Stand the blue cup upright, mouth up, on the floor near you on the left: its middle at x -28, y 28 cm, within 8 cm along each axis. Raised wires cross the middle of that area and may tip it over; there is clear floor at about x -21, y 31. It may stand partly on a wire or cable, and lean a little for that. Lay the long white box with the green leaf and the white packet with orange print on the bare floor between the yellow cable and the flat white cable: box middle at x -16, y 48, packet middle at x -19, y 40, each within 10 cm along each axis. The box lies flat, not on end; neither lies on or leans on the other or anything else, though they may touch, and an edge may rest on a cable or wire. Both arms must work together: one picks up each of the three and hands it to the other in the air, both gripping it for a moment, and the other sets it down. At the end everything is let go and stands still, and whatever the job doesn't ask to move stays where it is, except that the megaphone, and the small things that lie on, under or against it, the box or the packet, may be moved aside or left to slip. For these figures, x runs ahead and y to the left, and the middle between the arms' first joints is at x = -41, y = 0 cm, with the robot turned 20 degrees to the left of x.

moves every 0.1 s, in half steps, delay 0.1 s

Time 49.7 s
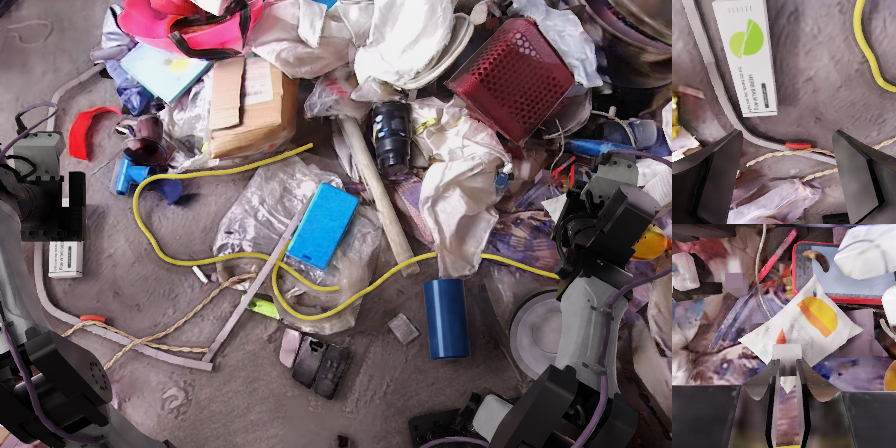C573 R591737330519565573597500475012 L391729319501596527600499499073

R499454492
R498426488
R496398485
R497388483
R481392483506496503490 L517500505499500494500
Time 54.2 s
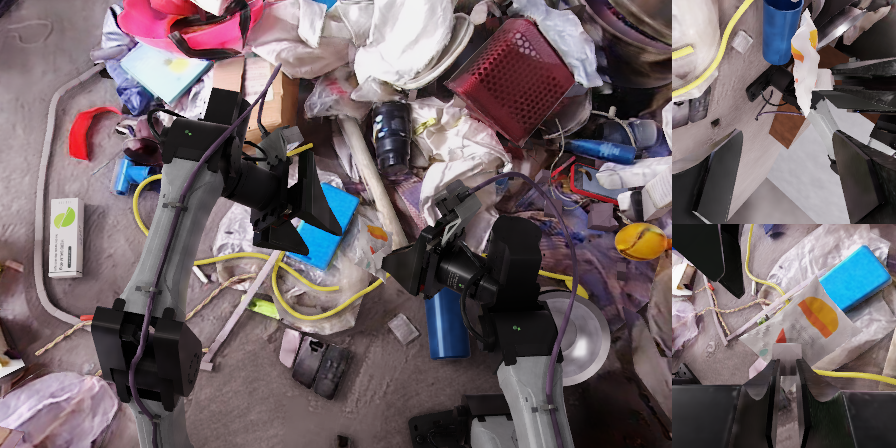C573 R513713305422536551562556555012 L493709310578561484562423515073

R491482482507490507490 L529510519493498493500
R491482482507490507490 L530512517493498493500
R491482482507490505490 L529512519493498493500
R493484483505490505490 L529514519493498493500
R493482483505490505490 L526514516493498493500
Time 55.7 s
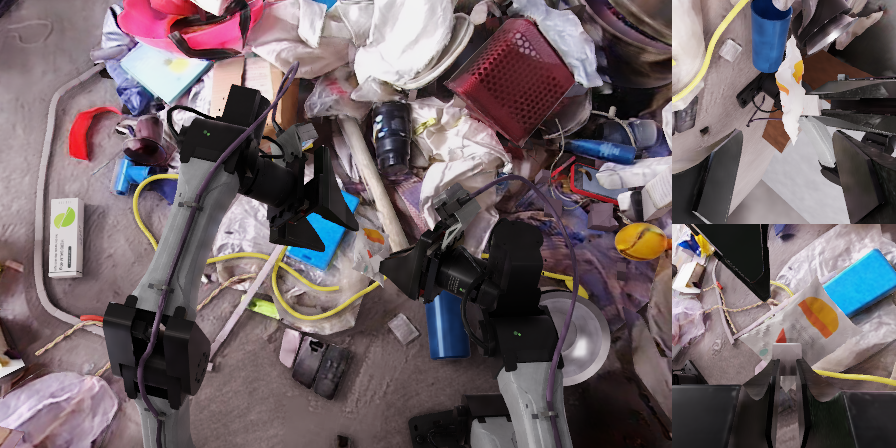C573 R512711303420533550559557558012 L498709312579560485562423516073

R497496493 L511510510493500495500
R499496494 L511512510493500495500
R499496494 L509510508493500495500
R499496494 L506506503
R499496494 L504500503
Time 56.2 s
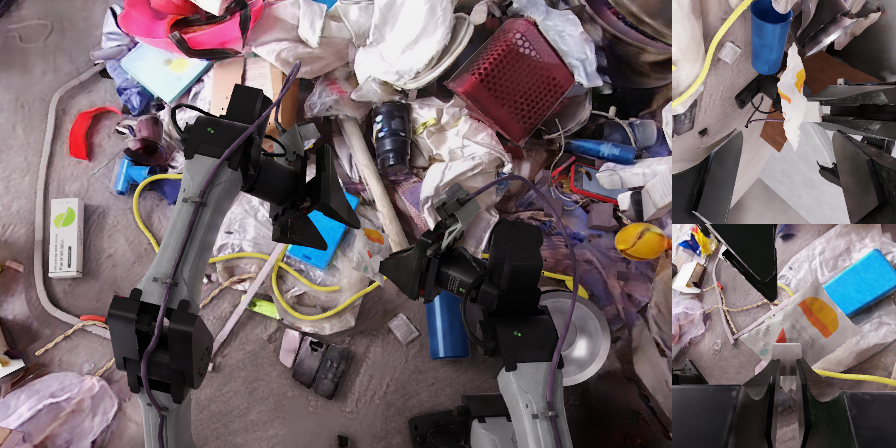C573 R512711303420533549559557558012 L499711313579558483561422518073

R499496494 L504498503
R499496496
R499498496
hold
hold
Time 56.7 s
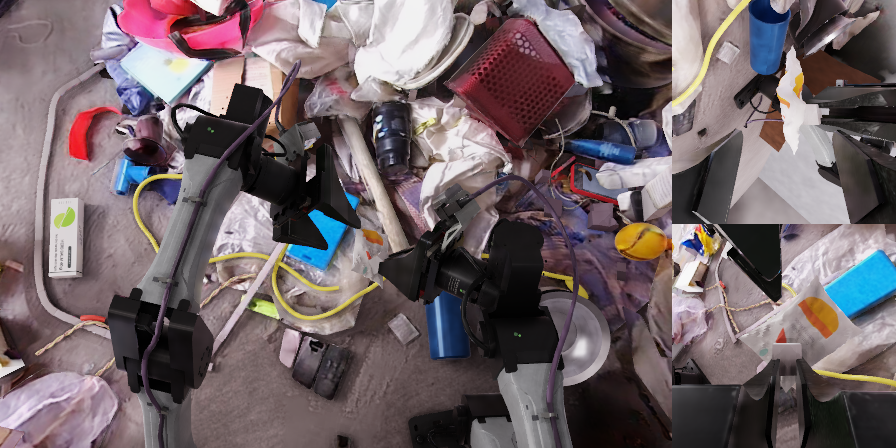C573 R512711303419532549558557559012 L499710313580558483560422518073

hold
hold
hold
hold
hold
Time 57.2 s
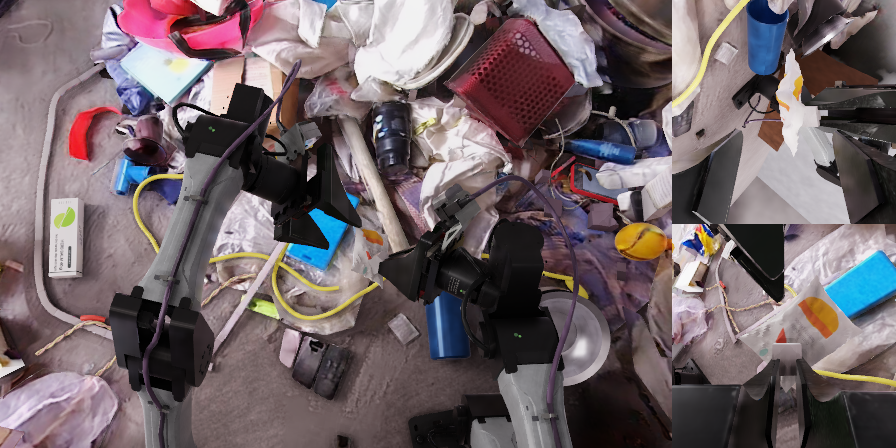C573 R512711303419532549558557559012 L500711313580557483559422518073

hold
L515510496
L531518495
L541524495
L541528495
L533524499
L522518504504496501500
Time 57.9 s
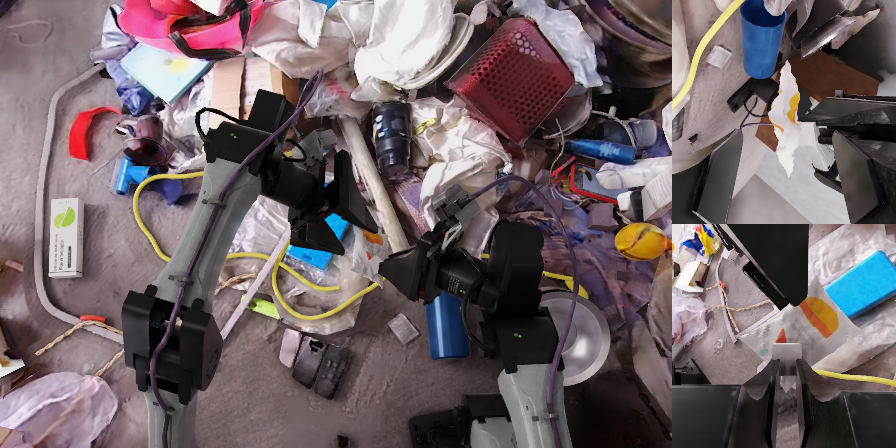C573 R512711303419532549558557559012 L506714312580557481560422519073

L515512505506496501500
L514510502506498501500
L514508500506498501500
L514510498506498501500
L514512498506498501500
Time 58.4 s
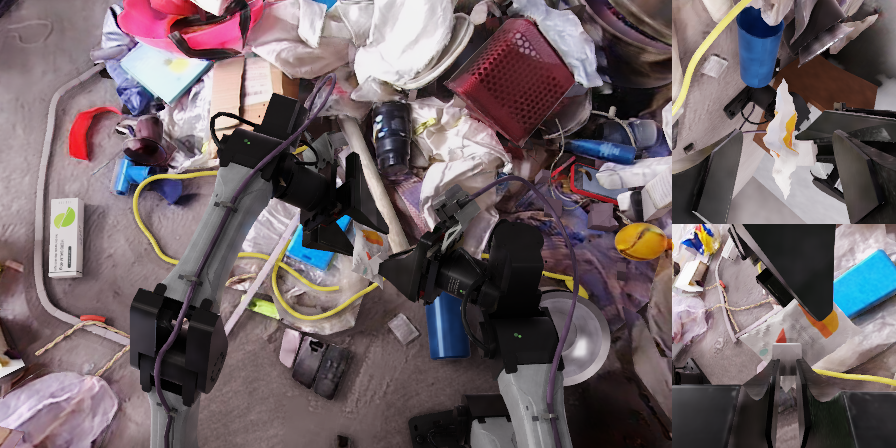C573 R512711303419532549558557559012 L510716312580556481559422520073

L510508500506498501500
L504500501508498501500
L500498502508498501500
L498498500508500501500
L496500497508500501500
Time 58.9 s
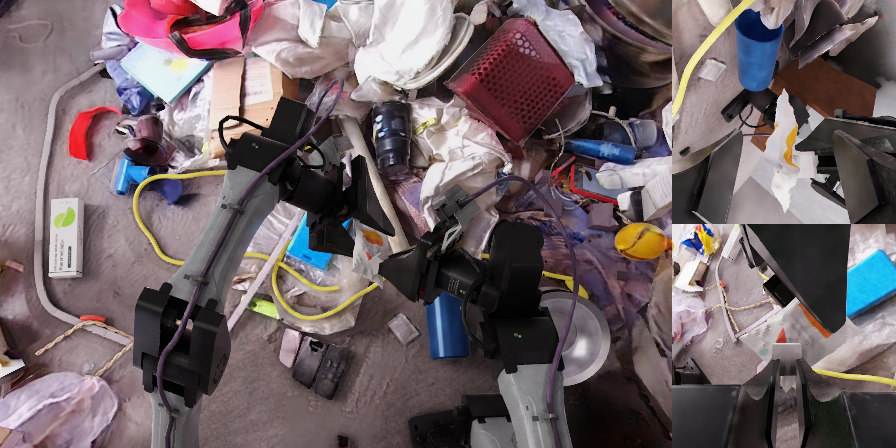C573 R512711303419532549558557559012 L512717312581556481559422521073

L496498497508500501460
L496498497506500501460
L496498497506500501460
L496498497506500501465
L496496497506500501472
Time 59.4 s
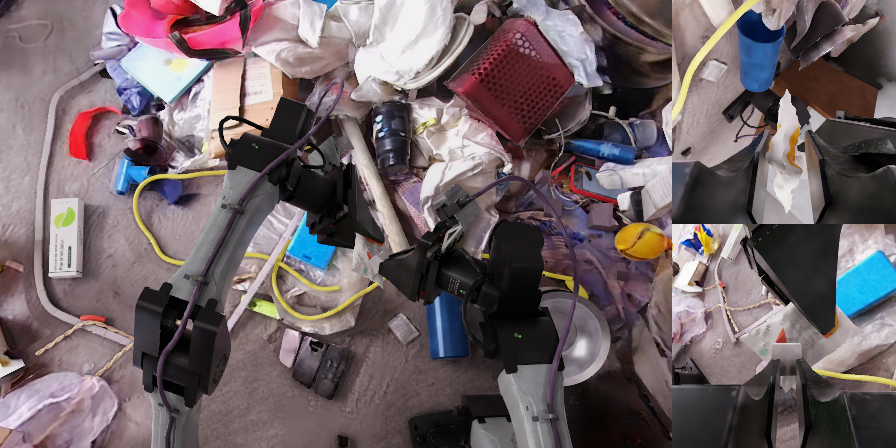C573 R512711303419532549558556559012 L512718312580557481560423521024

L498494498506500499481
L498494498506500499481
L498494498506500499481
L498494498
L498494498
L498494498
L498494498
L498494498506500499490
L498494498
L498492500506500499490
L498490500508498499490
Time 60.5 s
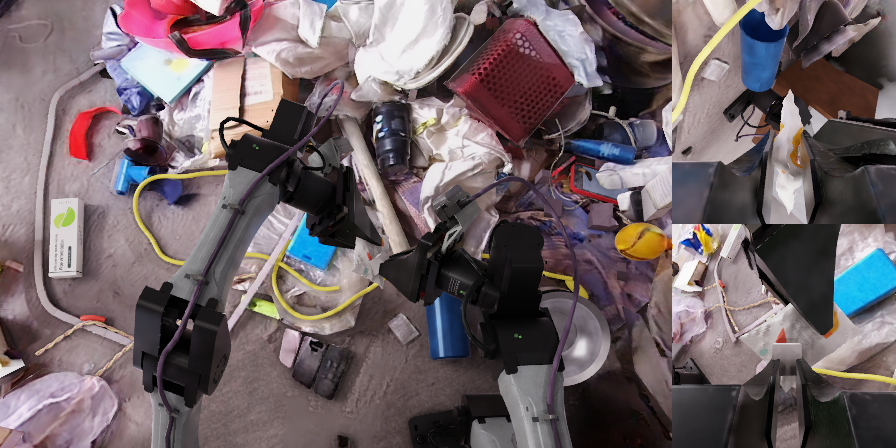C573 R512711302419532549558557558012 L511719311580557481560423521019

L498490500508498499490
R500496502 L498490502508500499490
R499494504 L499486504510500500490
R499492504 L499484504510500500490
R499494504 L499484504510500500490
R499494504504500501537 L499484504510500500490
R499492504504500501537 L499484504510500500490
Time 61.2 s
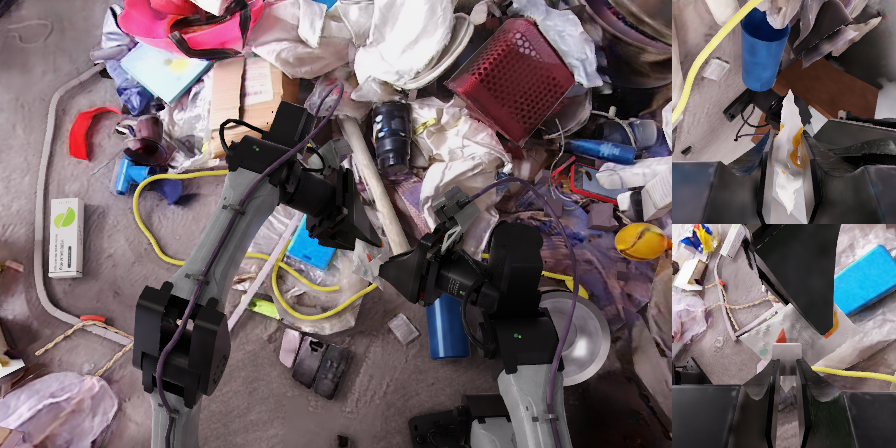C573 R512712302419533548558557558015 L511719311580557480560423522019

R499494504504500501529 L499484504508500499490
R505494509 L500484502508500499490
R505496509 L500484502506500499490
R505496509 L500484502506500499490
R504496511 L500484502506500499490
R504496511 L479470505506500499490
R505496509 L460456510506500499490
R505496509 L436446518508496501490
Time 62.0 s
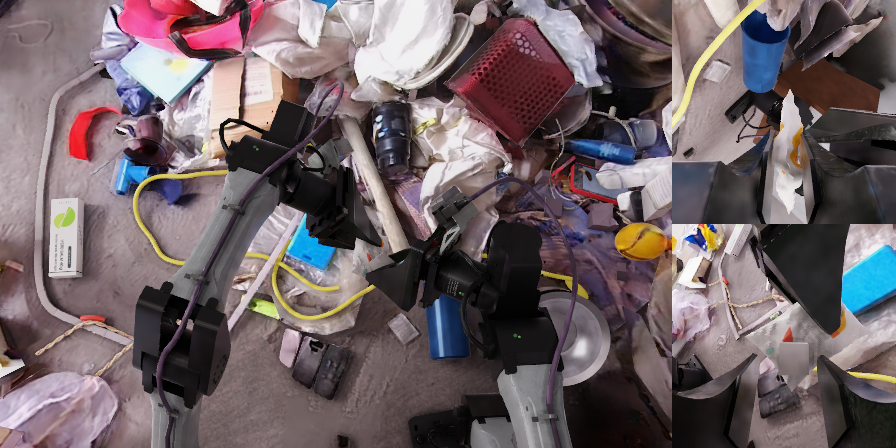C573 R511711301418532547556558559048 L511719312580557481560423520019

R507498509 L415444520502492502490
R507498509 L421464511497492504490
R507498509 L419486513494486509490
R506498511 L420506515491480515490
R506498511 L422510519493478517490
